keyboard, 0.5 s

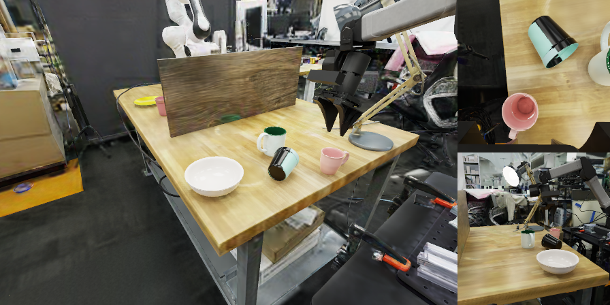R 307 268 585, -35 90 -26, -43 9 90, 42. Camera 387, -1 50 87, 100 2 0

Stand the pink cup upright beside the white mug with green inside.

> a24 f28 s3 i1
